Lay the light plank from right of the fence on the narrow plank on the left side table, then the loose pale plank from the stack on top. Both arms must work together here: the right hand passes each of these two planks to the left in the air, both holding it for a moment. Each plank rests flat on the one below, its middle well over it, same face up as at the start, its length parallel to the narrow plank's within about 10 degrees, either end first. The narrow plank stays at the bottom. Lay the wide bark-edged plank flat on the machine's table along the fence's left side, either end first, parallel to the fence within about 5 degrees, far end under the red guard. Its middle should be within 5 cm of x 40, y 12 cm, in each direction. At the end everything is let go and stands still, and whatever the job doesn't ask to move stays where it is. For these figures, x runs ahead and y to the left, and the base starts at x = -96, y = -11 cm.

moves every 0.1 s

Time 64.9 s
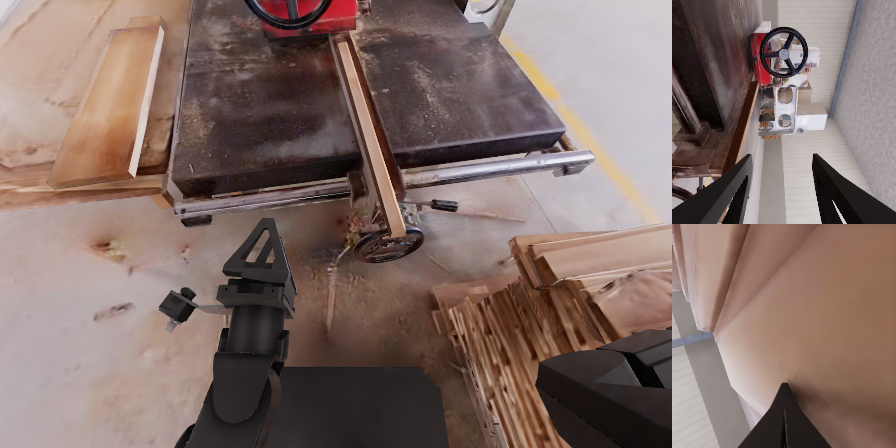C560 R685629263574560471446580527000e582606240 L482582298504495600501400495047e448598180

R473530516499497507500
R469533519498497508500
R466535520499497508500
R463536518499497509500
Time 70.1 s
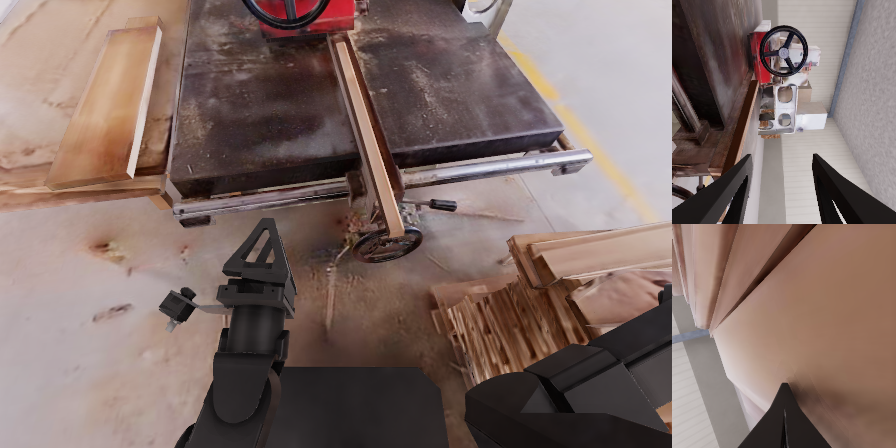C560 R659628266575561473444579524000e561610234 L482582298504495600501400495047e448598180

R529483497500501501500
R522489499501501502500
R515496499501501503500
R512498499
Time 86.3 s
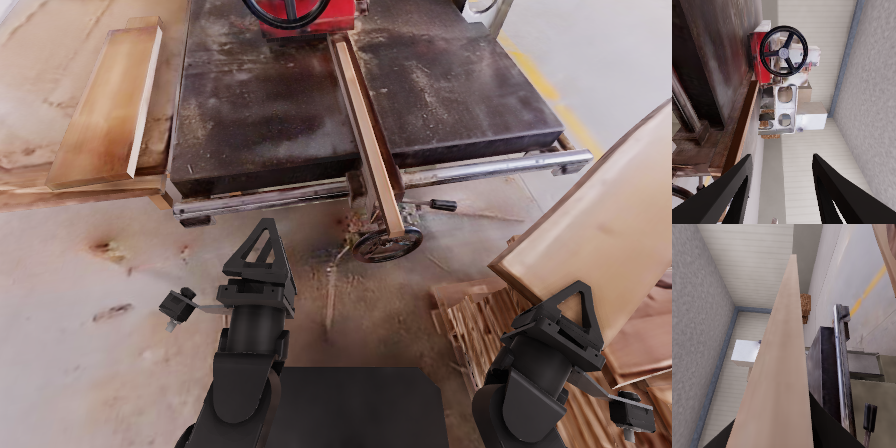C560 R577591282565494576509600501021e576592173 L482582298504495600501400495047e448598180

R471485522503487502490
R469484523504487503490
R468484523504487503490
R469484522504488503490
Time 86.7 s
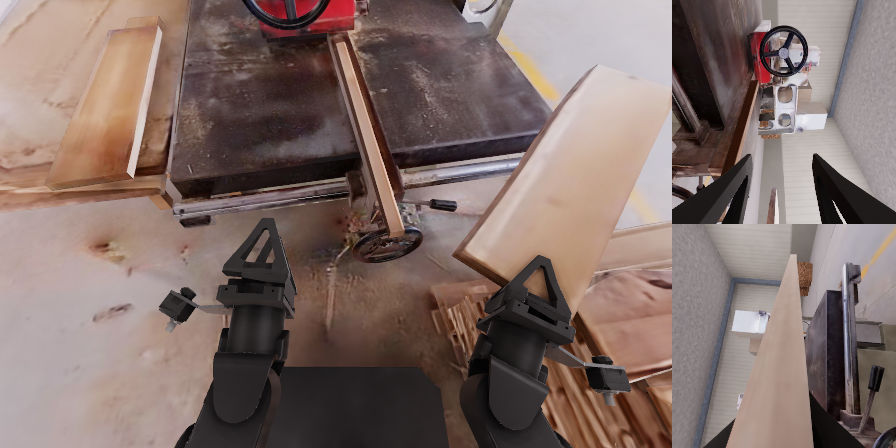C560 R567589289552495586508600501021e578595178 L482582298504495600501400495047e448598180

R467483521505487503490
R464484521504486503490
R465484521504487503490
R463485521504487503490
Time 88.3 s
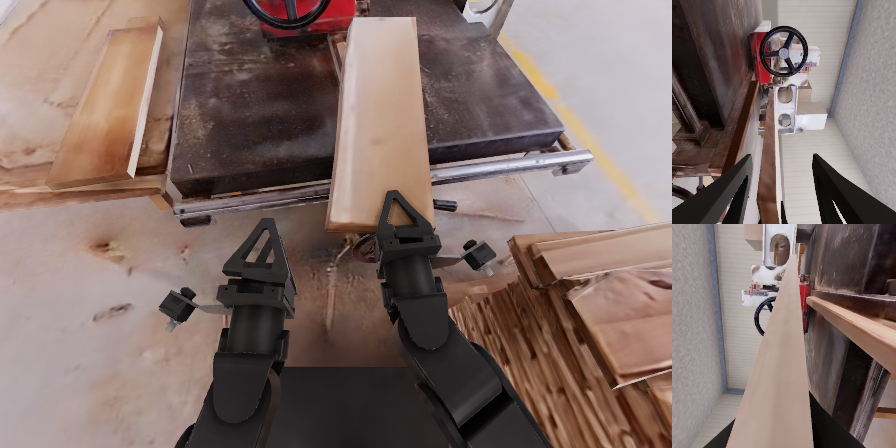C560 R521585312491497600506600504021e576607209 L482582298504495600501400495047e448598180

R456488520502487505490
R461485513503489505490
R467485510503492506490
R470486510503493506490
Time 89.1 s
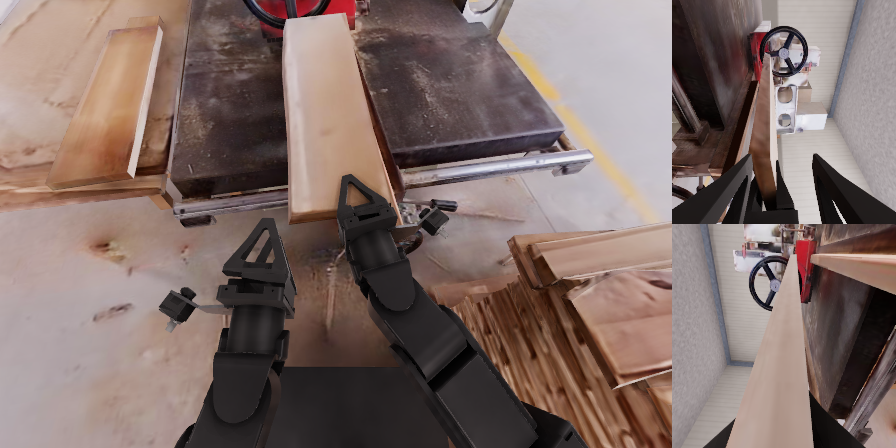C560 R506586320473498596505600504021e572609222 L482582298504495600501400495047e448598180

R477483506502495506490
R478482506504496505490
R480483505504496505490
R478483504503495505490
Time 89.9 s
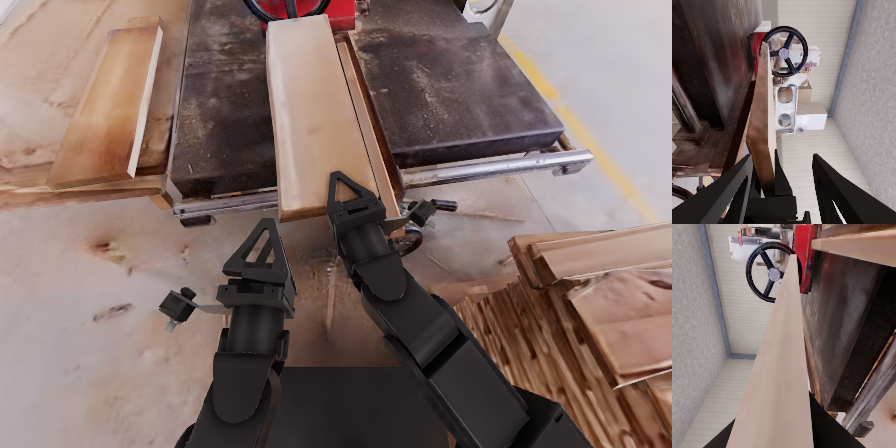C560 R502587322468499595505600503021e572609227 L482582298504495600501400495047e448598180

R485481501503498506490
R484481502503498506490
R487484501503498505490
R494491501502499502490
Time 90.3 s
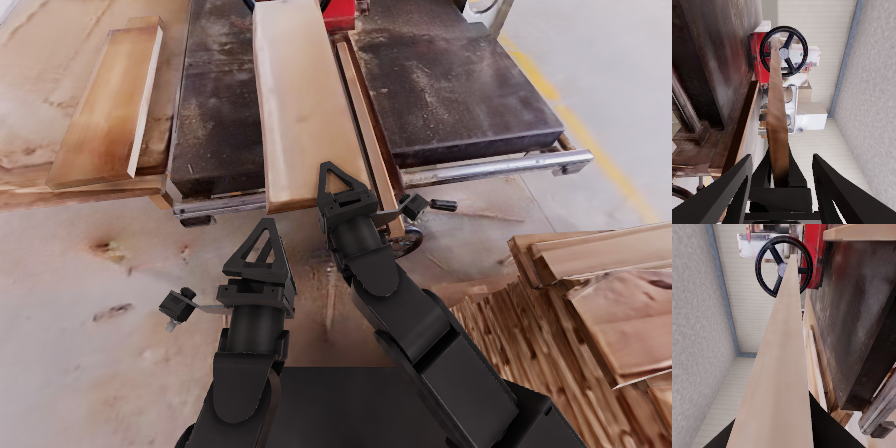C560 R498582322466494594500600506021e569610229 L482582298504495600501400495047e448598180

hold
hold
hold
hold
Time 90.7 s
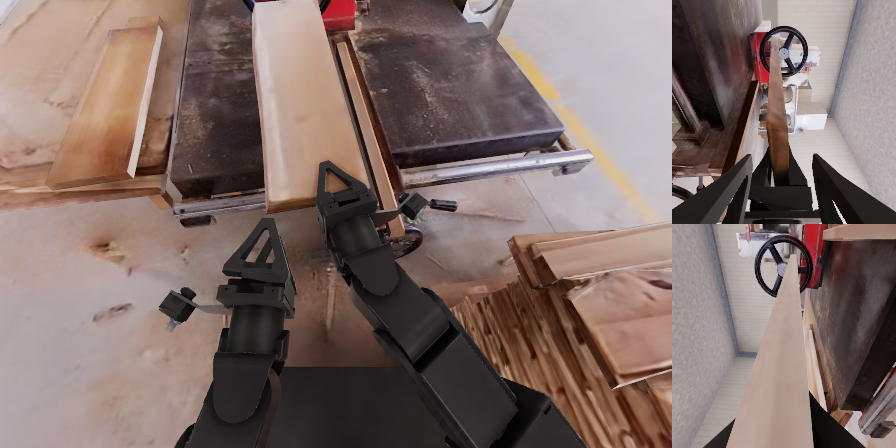C560 R498582322466495594501600506021e569610229 L482582298504495600501400495047e448598181

hold
hold
L504501512
L507502525
L507497532
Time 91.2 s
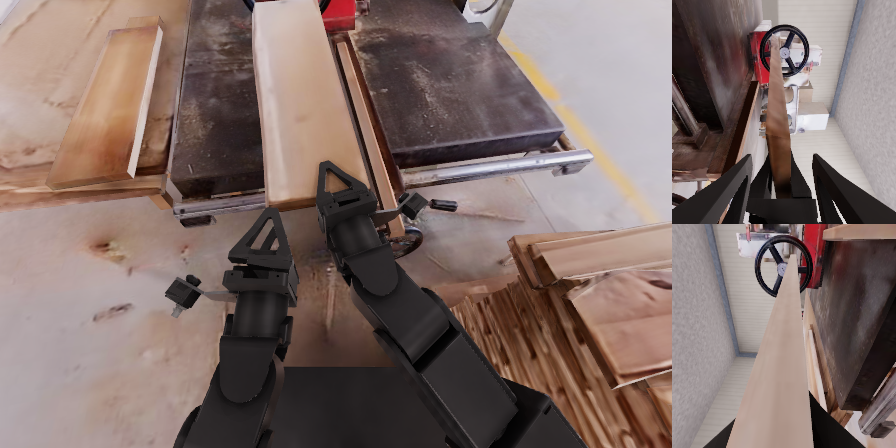C560 R498582322466495594501600506021e569610229 L483582303504495600502400495047e449601186

L505498530e500517537
L502501517e491510524
L504499516
L504502516
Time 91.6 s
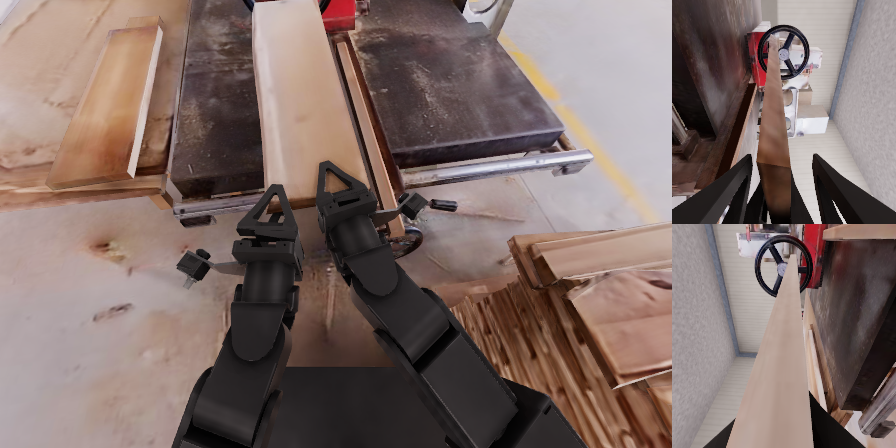C560 R498582322466495594501600506021e569610229 L484581310503495600501400495047e450605195

L503500518
L501499511e492505516
L501502509e490504514
L502501510
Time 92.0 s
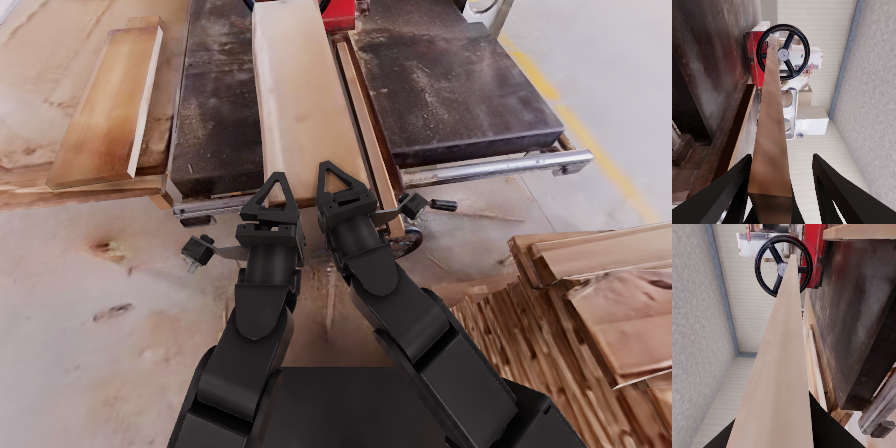C560 R498582322466495594501600506021e569610229 L484581315503495600501400495047e449607201

Re504500504 L503501510
Re505500505 L502501509
L502502509
L501501510e492503514
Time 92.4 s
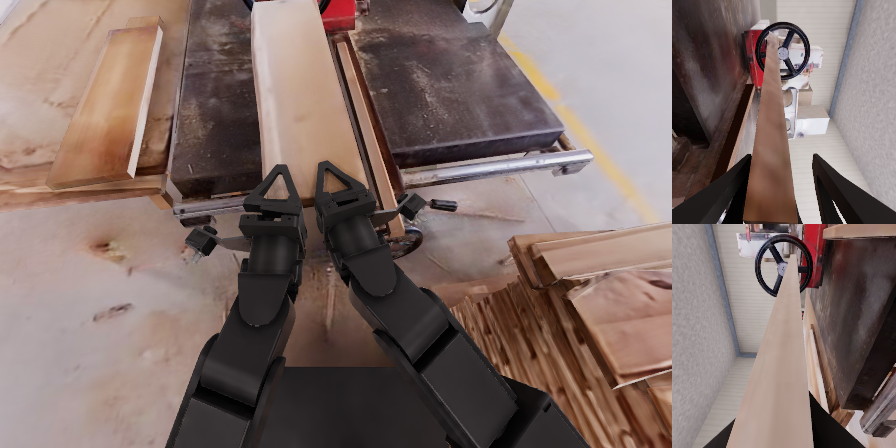C560 R498582322466495594500600506021e570609230 L484581317503494600501400494047e448608205

R502501500 L501501509e491502513
L502501505501502501485
L502503502500502500485
L502503501500502501492
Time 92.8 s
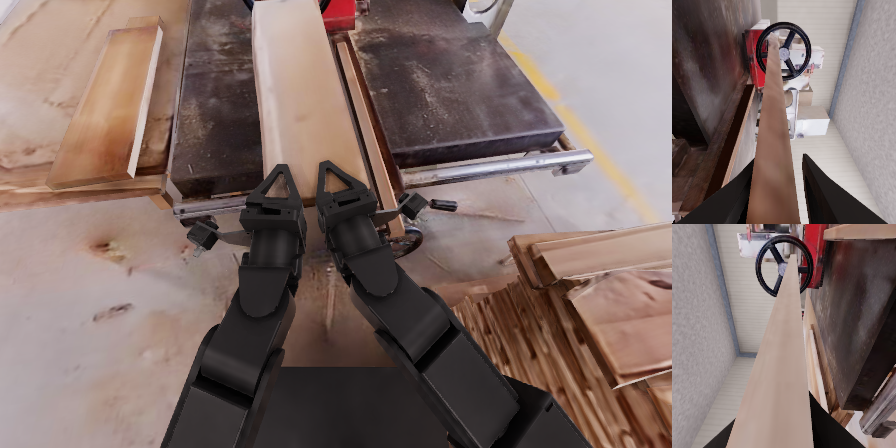C560 R498582322466494594500600506021e570609230 L484581319503495600500400495031e447608208

hold
hold
L502501501
L502501501500501500469
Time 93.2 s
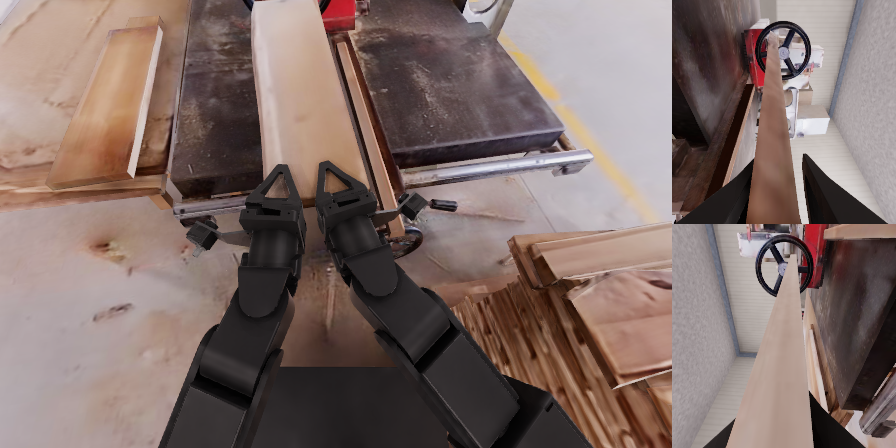C560 R498582322466494594500600506021e570609230 L484582319504495600501400495026e446608208

L501501501500500500469
R499502500 L501498500500500500479
R499502500 L501498500501500500479
R499502500 L501499500501500500479
R499503500499500500534
R499503500499500500534
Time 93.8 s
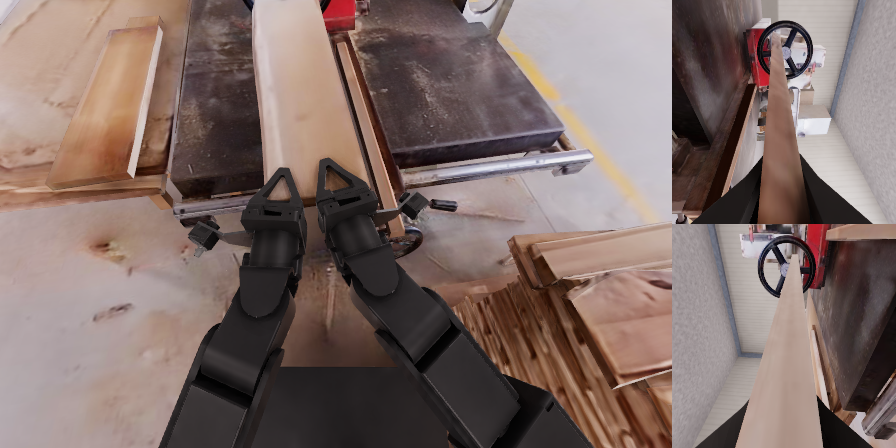C560 R498581322467493594500600507037e571609230 L485583319504496600501400496021e446608208

R500504500499500500528
R499507501498500499507 L500496500
R500508501 L500493499
R500507501 L500493499
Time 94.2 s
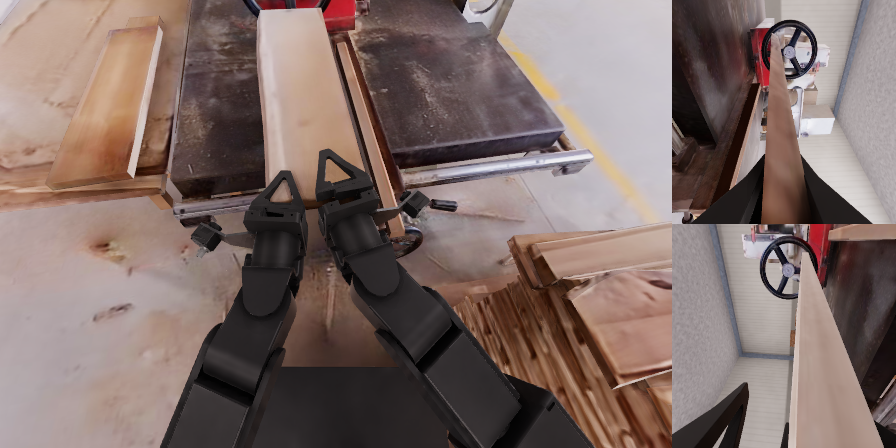C560 R498580322467493594499600508055e570609231 L485584320504497600501400497021e446608208

R500507501 L500494499
R500507501 L500494499
R500507500 L499494499
R500508500 L499495499
R500508500 L499495500
R500508500 L499495500
R499508499 L498496500
R499508499 L498496500
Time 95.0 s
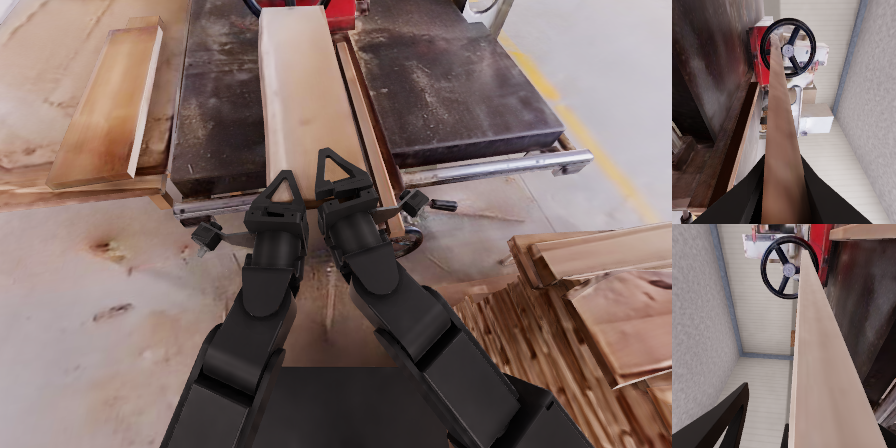C560 R498580322467492594499600508055e570609231 L485583319505496600501400496021e446608208

R500507499 L498497500
R501505500 L498497500
R500504500
R500504500
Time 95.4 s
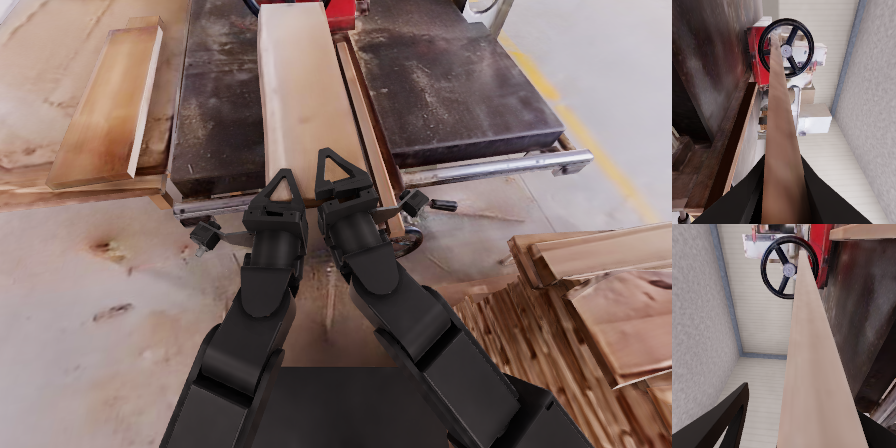C560 R498580322467492594499600508055e571609231 L485582319505496600501400496021e445608208

R500503500
R500503500
R500502500
R501502500
R501502500
hold
R509501489 L487502499
R519501478 L475503497
R523501473 L469503496
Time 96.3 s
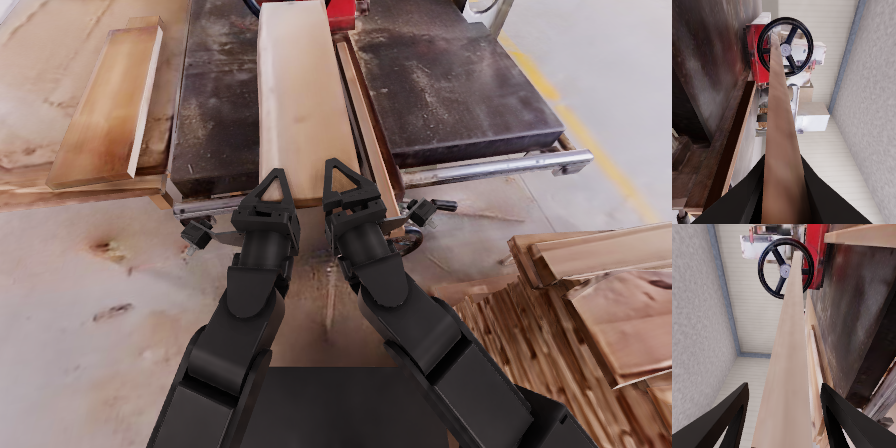C560 R501582318466494594501600506055e574609226 L481582319507495600500400495021e442607207

R524498473499502501500 L464504495500498502490
R526494474499504501500 L463504495
R523494478499503501500 L471504495
R525497481499507501500 L468504495e486493485
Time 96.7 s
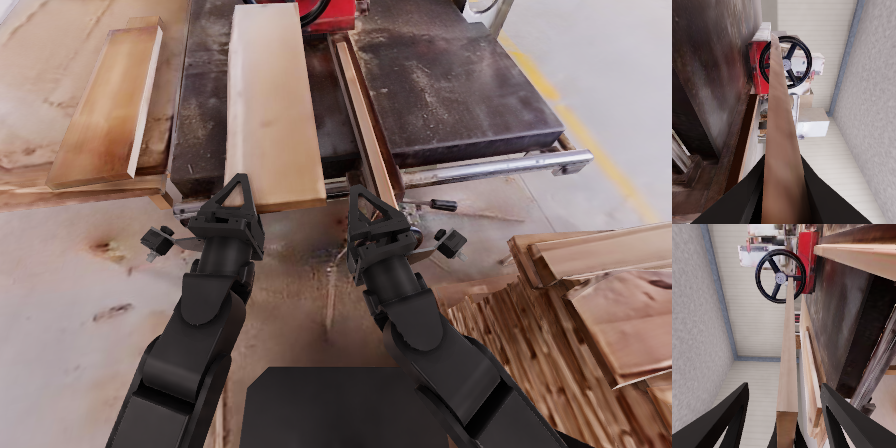C560 R509582309470497595500600503055e580607215 L469583318506495600500400495021e434604202

R529498483498512502500 L464504495e485491483
R521499485498509502500 L469504495
R521499486498510501500 L466504496499497503490
R526499487497514501500 L464504495
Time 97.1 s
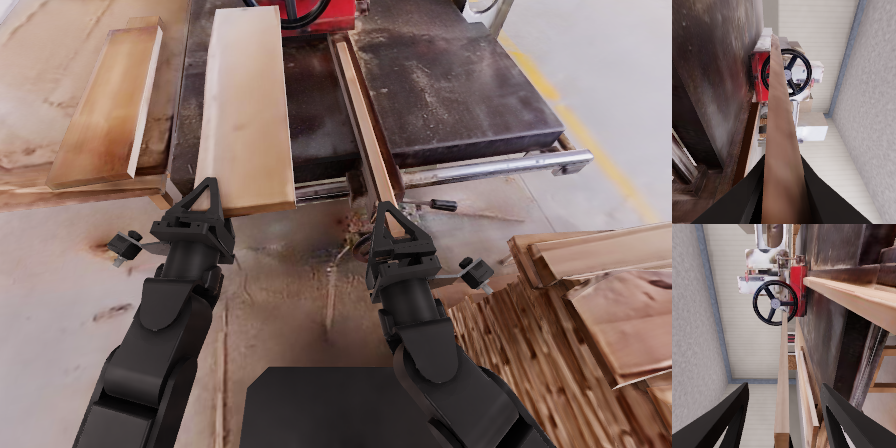C560 R519584303486501599500600499055e580606206 L458584316506495600499400495021e429601198

R521498489498511502500 L470504495
R519500487497512503500 L466505496500498502490
R526500487497516502500 L462507496
R520498488498511503500 L467508496499498503490
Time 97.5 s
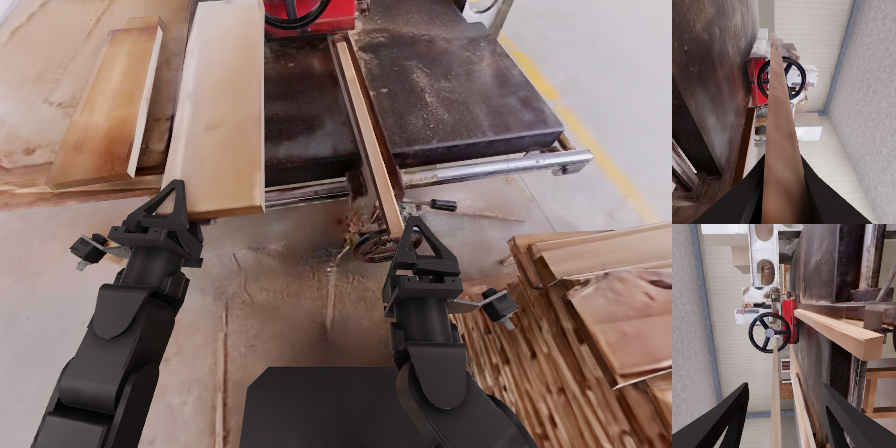C560 R526586298503506600498600494055e576604196 L448583315507492599499400493021e423597194

R520500488497511502500 L463511498497497503490
R528500487497516501500 L461512498498498502490
R520499488498512502500 L467509498499498504490e489491491
R520501487497511502500 L463509500498498502490
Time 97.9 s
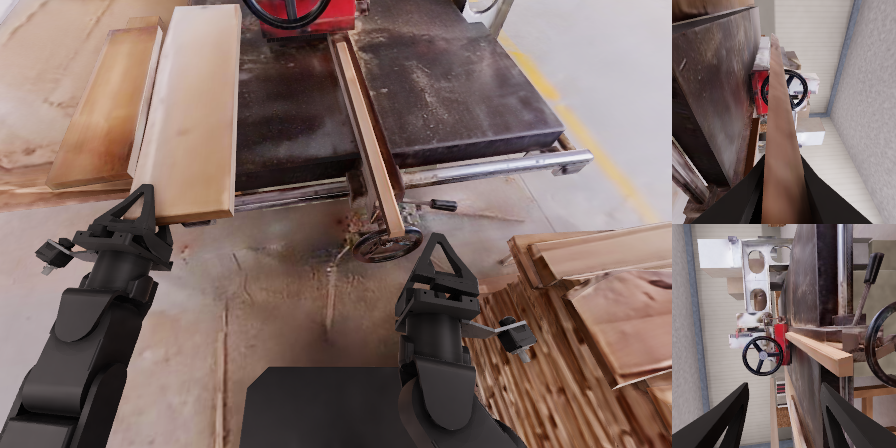C560 R533588294517511598496599489055e573602189 L438584314506493600500400493021e418594191

R528500486497516502500 L459511501
R522499489498512502500 L466510500498498503490
R521500488497512502500 L462511502498496502490
R529501486497516501500 L458511503e495497499
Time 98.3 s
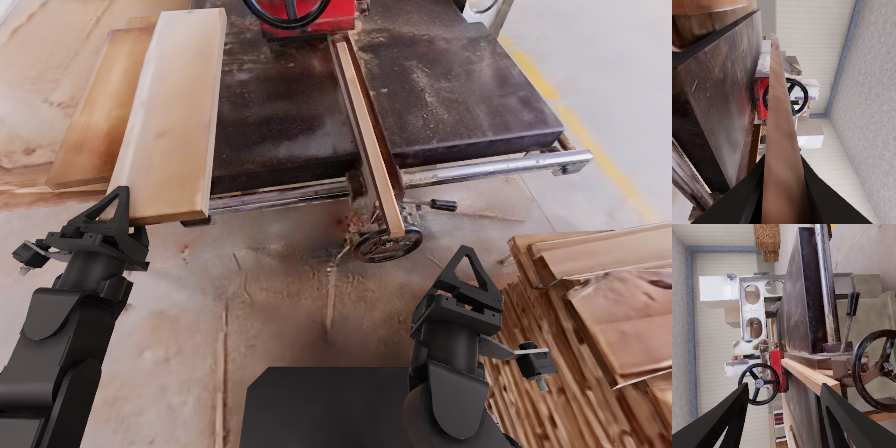C560 R541590290534516593493599486055e569600184 L429586315506493600498400493021e415592191

R521499488498512502500 L465509503499498503490e497499500
R521503489498511502500 L461508506499496502490
R529505488498514502500e501496493 L457506510500497501490
R522506490498511502500e505498496 L464502509
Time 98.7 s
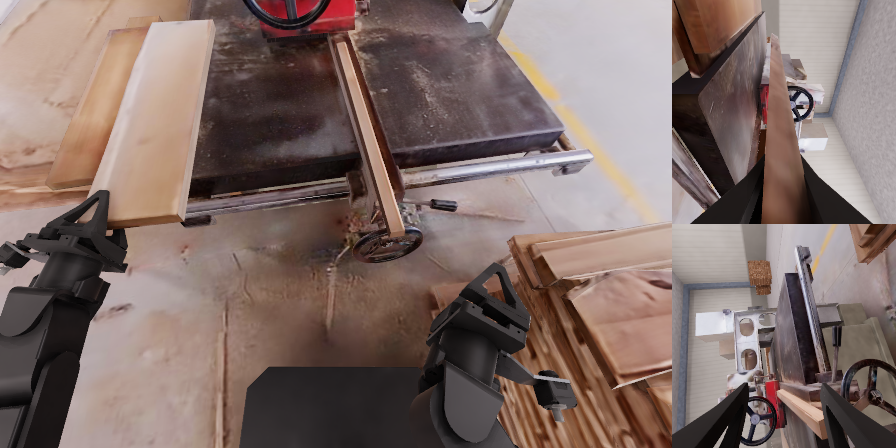C560 R551593285551522584486598483055e566598179 L419590316507495600499400495021e413591191

R522507493499508501500 L462502511501497502490e499505512
R530513492498511502500 L460505512e502508515
R527511492498509500500 L463504512501495500490
R523517494498507500513e510497496 L460507511500494499490
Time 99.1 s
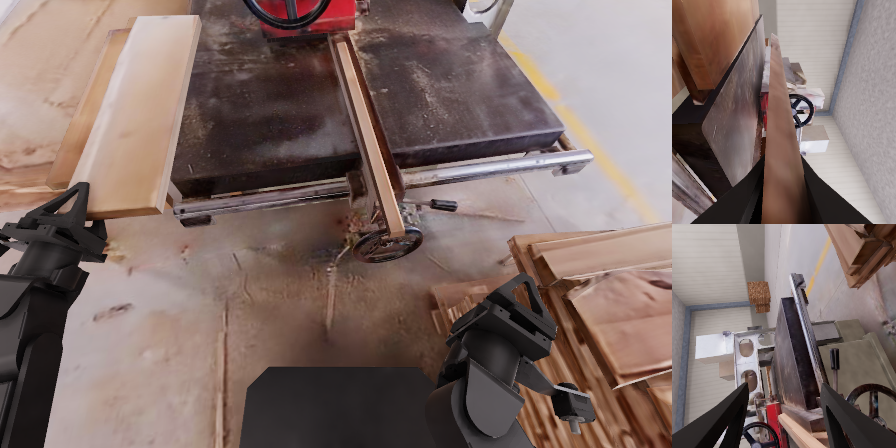C560 R561596282560524576481597484057e567596177 L408592321507494600501400494021e412593196

R527522494499509502513e513497497 L462509512500497499490
R527521495499507499507 L464507513e502508518
R526522497499506500512 L462503513500496501490e502509520
R528525497499506502512 L460502514502495500490
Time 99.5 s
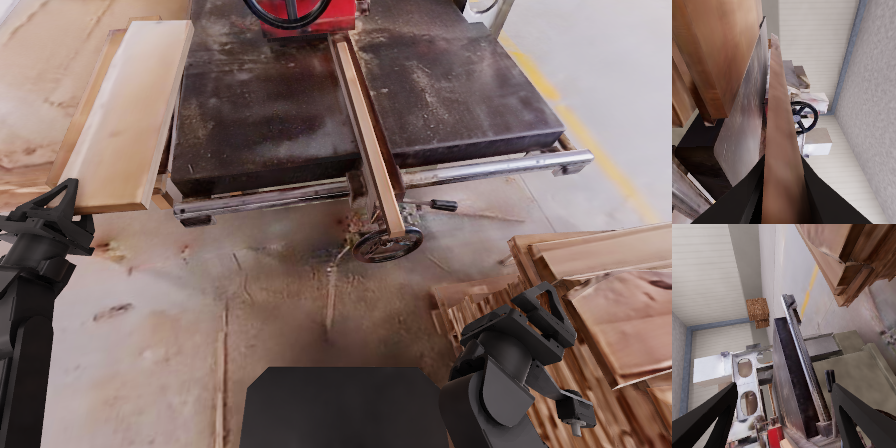C560 R570604281567526569475596487075e570595176 L400594326508494600502400494021e412595202

R531527497499507501506 L461506513501496499490
R531527498500506501512 L463510513499496498490
R530528499500506501512 L461508513499497499490e498505522
R529526499499505500506 L462503513e500506524
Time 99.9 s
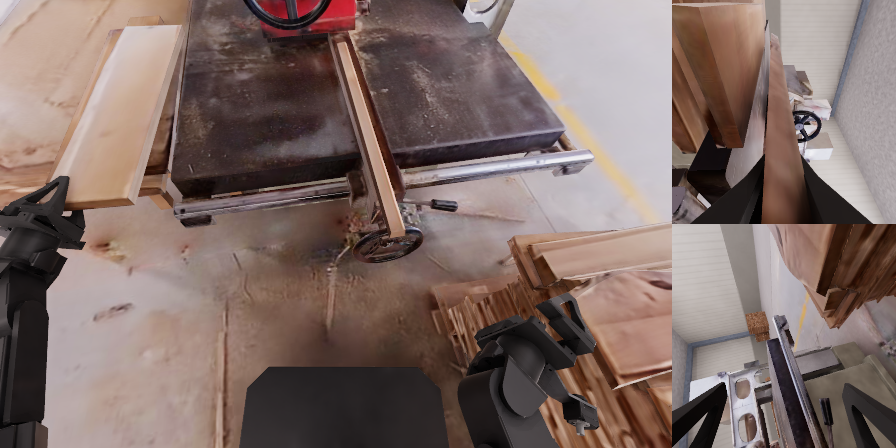C560 R581615280572529564470595490089e573594175 L391599331509496600501400496021e411596209

R520519499499503500500 L468498510502495500490
R518513501501503500511 L472501506501495499490
R517512502501503501511 L475505505500497499490
R517512502500503500507 L475505505
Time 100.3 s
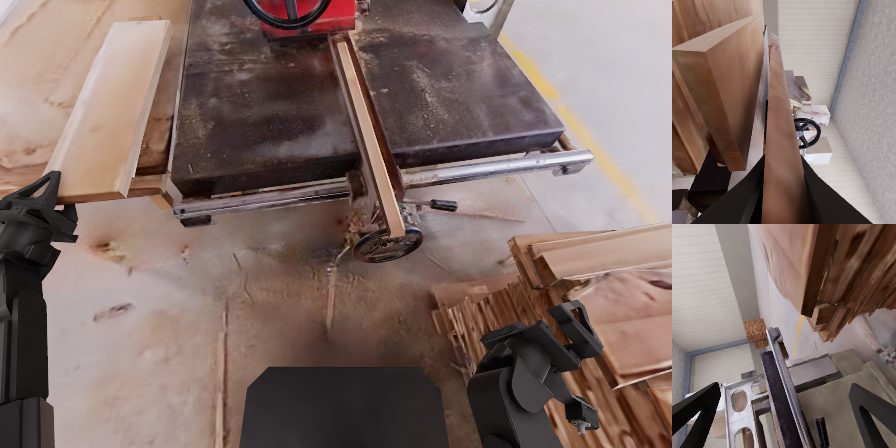C560 R587621279574531560468594491099e574594175 L386600334507495600500400494021e411597214

R514509502 L475499505500497500490e500502513
R512507502501502500500 L477495505e500502513
R510506502 L479493505502496499490
R510504502501502500500 L481496502502496498490
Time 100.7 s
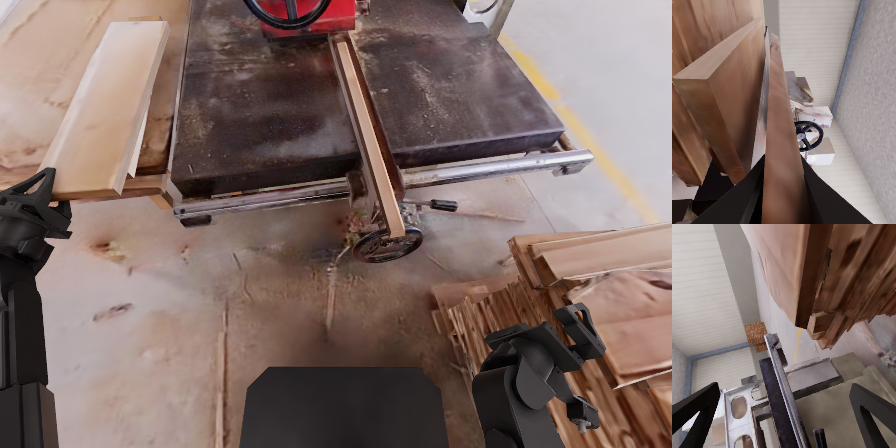C560 R590624279575531559467594492100e575595176 L383600336507495600502400495021e411597217

R509504502 L482500502501497498490
R510504502 L482501502501497498490
R509504502501501500500 L481498502501497499490
R508502502 L483495501
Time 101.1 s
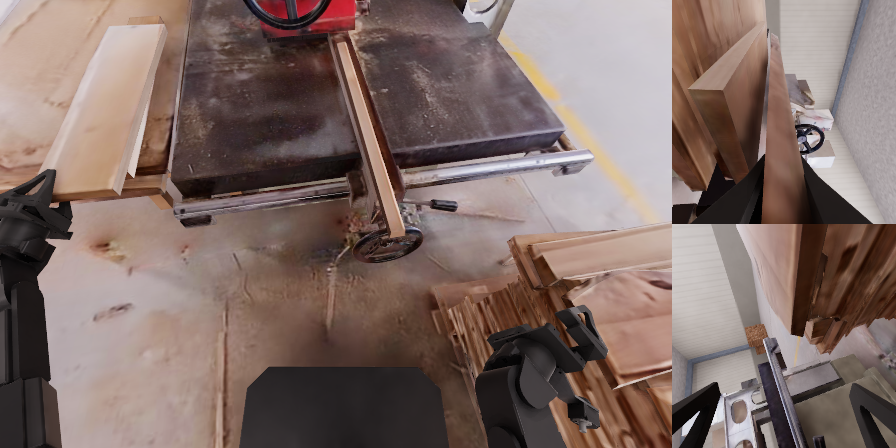C560 R592626279575531558467594493100e575595176 L381602336506495600501400495021e411598219

R505500503 L485494501e500501506
R504499503 L485493501e500501506
R504499502 L485493501502497499490
R504498502 L487496500501497498490
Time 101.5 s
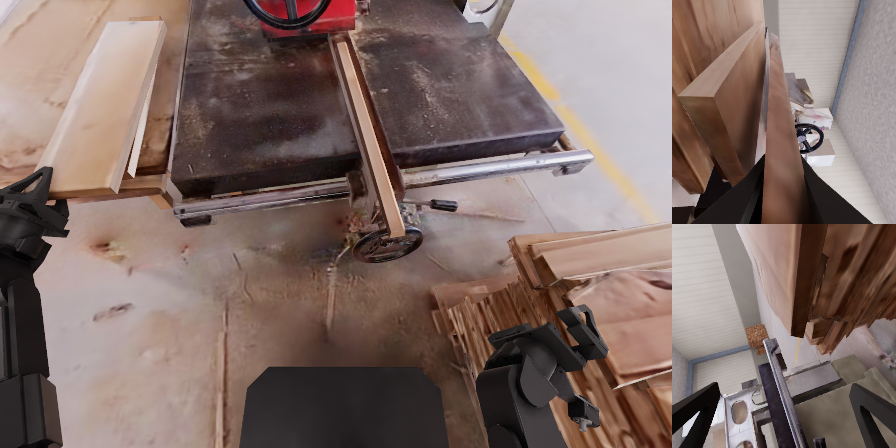C560 R593626279575531558467594493100e575595177 L380601337507495600502400495021e412598220

R503499502 L487498499501497498490
R501499501 L490498499
L494497500
L498497501
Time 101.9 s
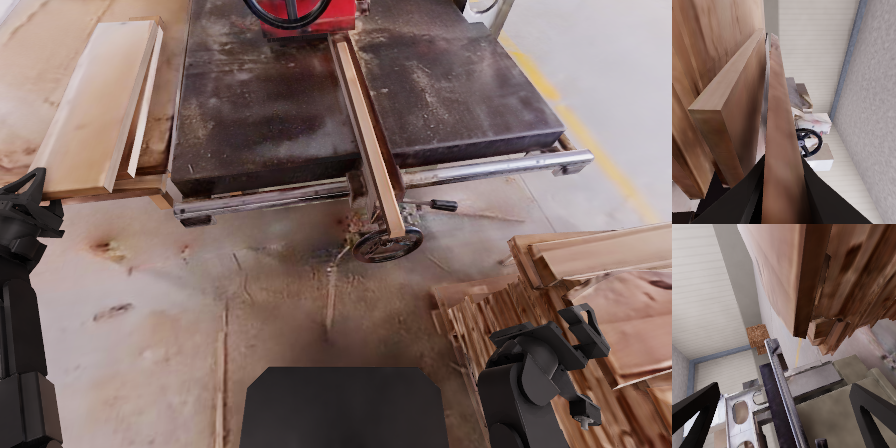C560 R593626280575530558467594494100e576595177 L378601336505494600501400494021e412598220

L499498501
hold
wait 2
L498508499499500500490
L498514499
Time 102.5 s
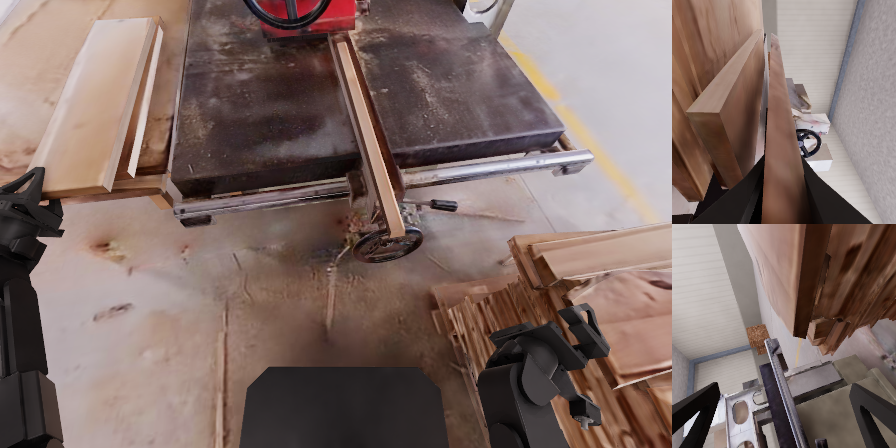C560 R593626280575530558467594494100e576595177 L377601336504493600501400493021e412598220

L498515500498499500490
L500515500496499499490
L503514501497500500490
L504513501497501500490
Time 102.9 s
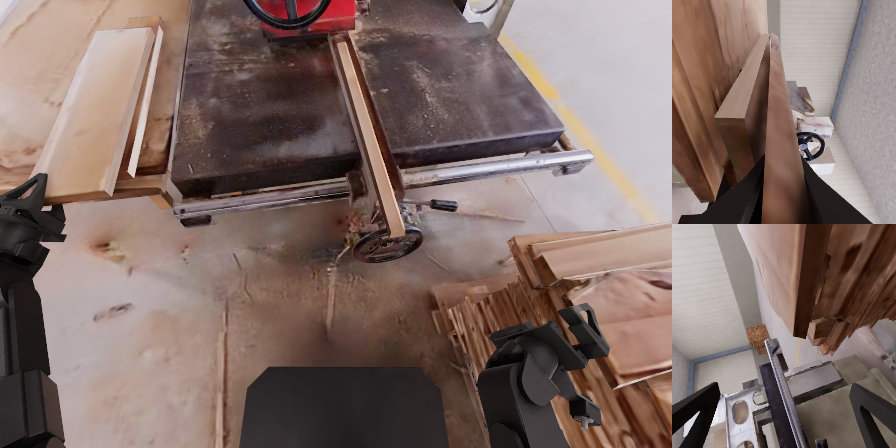C560 R593626280575530558467594494100e576595177 L375605336503495600500400495021e412598221

L505513501497501500490
L506513501496501500490
L506514502496501500490
L507517502495502500490
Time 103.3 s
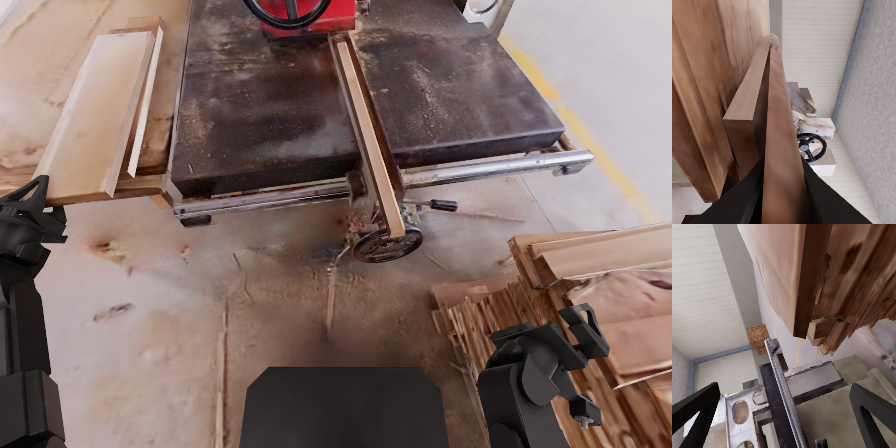C560 R593626280575530558467594494100e576595177 L375606336502496600499400496021e412598221

L507517501495502500490
L507517500495502500517
L507516500495502500517
L506517500495501500515
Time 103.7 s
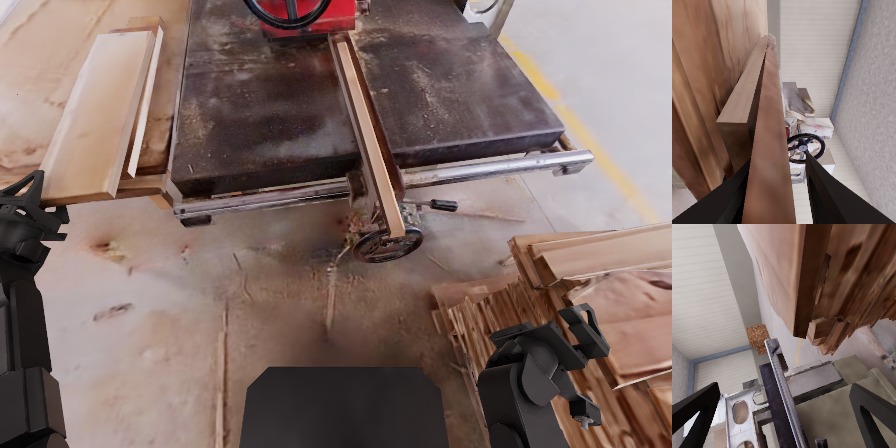C560 R593626280575530558467594494100e576595177 L375605337502495600500400495036e412598222

L506520498494501500500
L507520498494502500500
L505518497494501500500
L503516497496500499500
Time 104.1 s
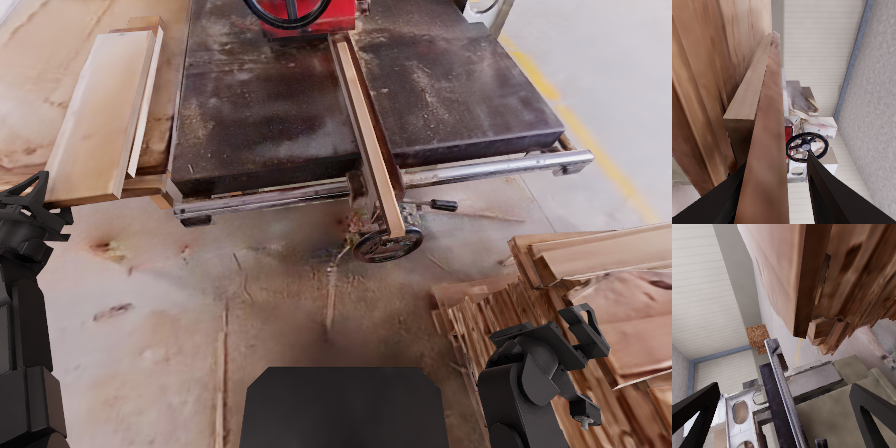C560 R593626280575530558467594494100e576595177 L376606337503497600500400497038e412598222

L502512496497501500500
L502511497
L501510498
L500509498
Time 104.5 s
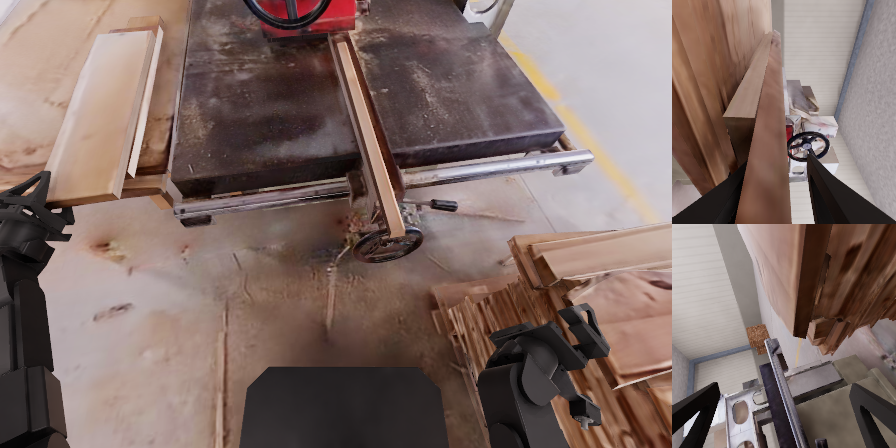C560 R593626280575530558467594494100e576595177 L377606337504498600500400498038e412598222

L500507498
L500506498
L500505498
L500504498
L500503499
L500502499
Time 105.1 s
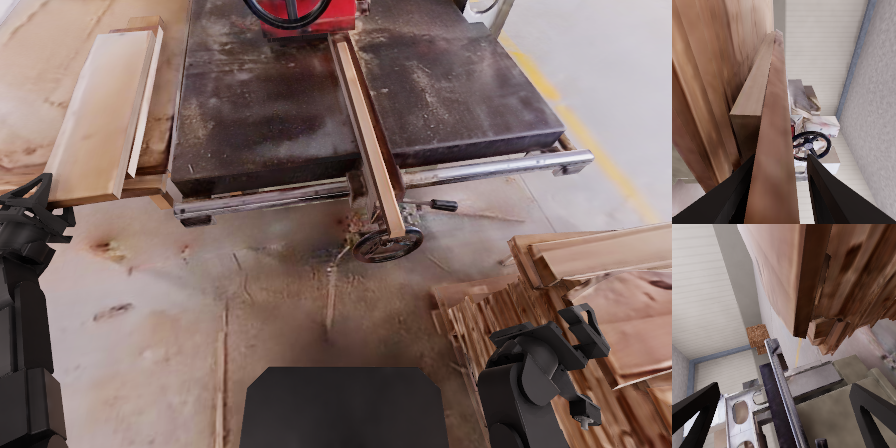C560 R593626280575530558467594494100e576595177 L377607337504499600500400499038e412598220

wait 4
R503503499499502500500 L504501486
R505504499498504500500 L508500471
R505503499499503500500 L509499473
R504504501500503501500 L509494475502498498500
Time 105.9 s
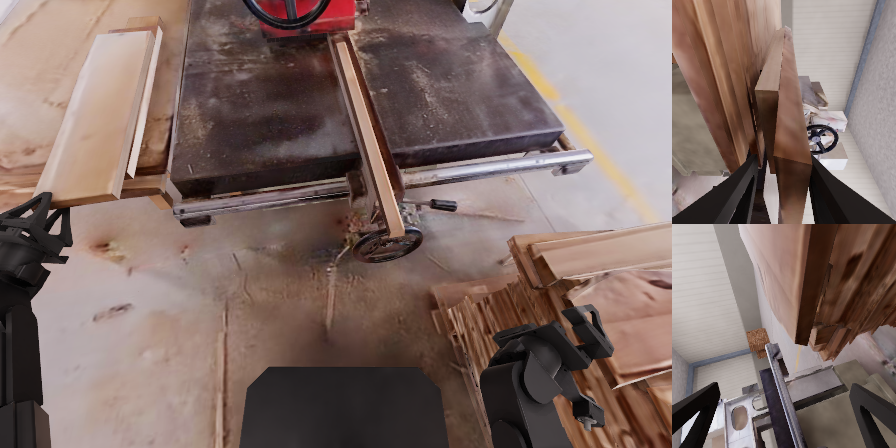C560 R595626279577531556468594493100e576595177 L378610328505503600503400503038e412597213

R506507499498505501500 L514494472502498497500
R504506499498504501500 L512495476503499498500
R503506499499504502500 L513501488497496497485
R503508497498505502500 L516500498493493497485
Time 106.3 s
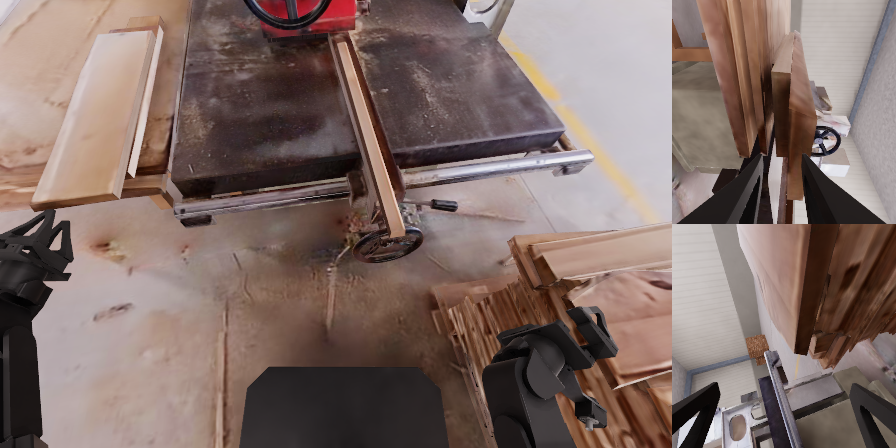C560 R598627278580532551467594493100e575596178 L381611321499509600499400509026e416598204

R505508498498506501500 L523494503494495499483e518509496
R505508499498506501500 L523499506493496498491e517510501
R505509498498505502500 L514496518498497498495
R505509498498505502500 L507491529
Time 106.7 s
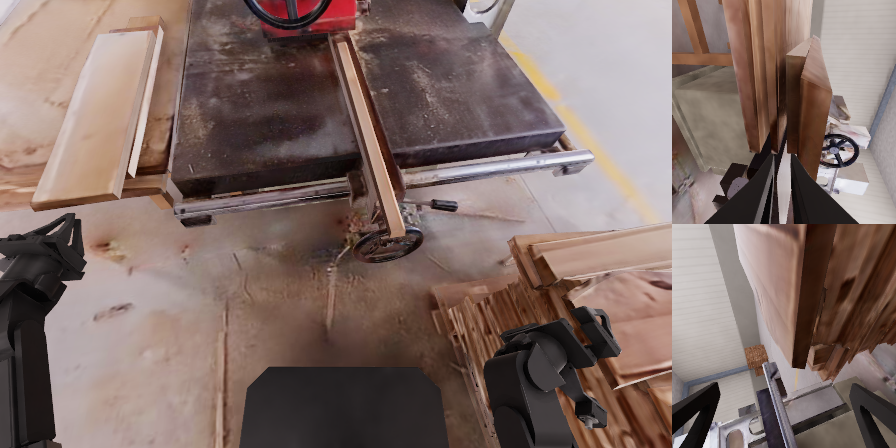C560 R600628278582533546466594493100e574597180 L386613321494520598498402520012e419599203

R506509497497506501500 L500491535504500499500
R505509498498506502500 L497496534
R504508498498506502500 L495497534
R505509497498506501500 L495497534
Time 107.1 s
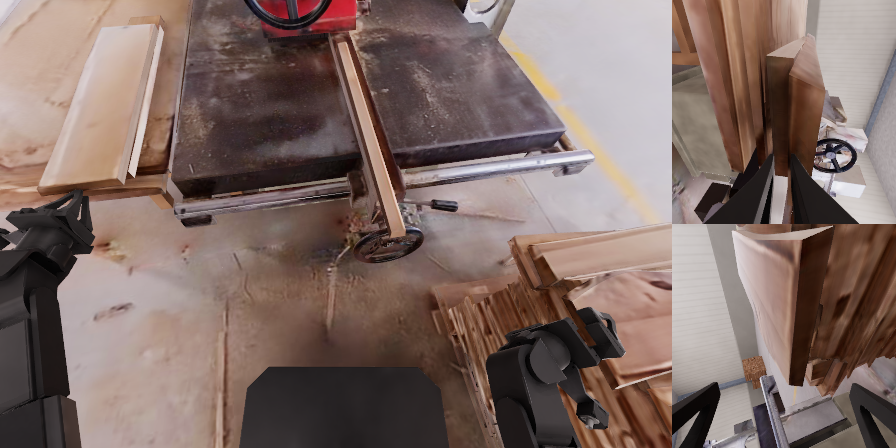C560 R604630276586535538465593493100e573598181 L386612334494518598498402517012e417600215

R505509499498505502500 L496497534
R505509498497505502500 L495496534
R505507498498506501500 L495496534
R504508498498506501500 L495497534
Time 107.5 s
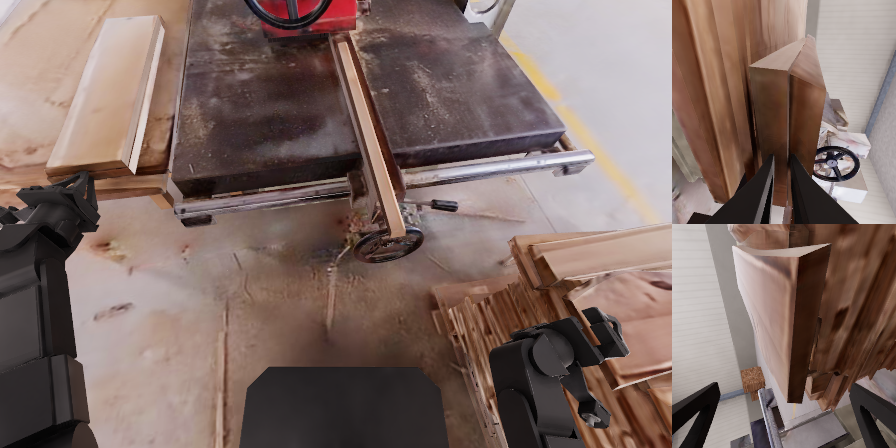C560 R607632275588536531464593492100e572599183 L384612345494518598498402517012e415600226

R504510498498505502500 L496496535
R504509497498505502500 L497496535
R505509497498505502500 L497496535
R504509499498505502500 L497496535
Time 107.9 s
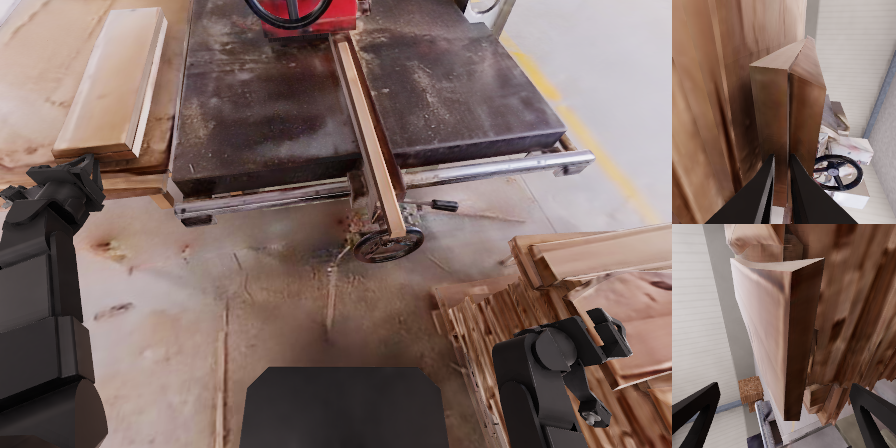C560 R610634274589538524463593492100e572600185 L382612356494517598498402517012e413598237

R504509499498504501500 L496496535
R503510500499504501500 L497497534
R503510499499503502500e490504504 L501493509502500499500e506502510
R502509500499502502500e490504504 L506489484504500499500
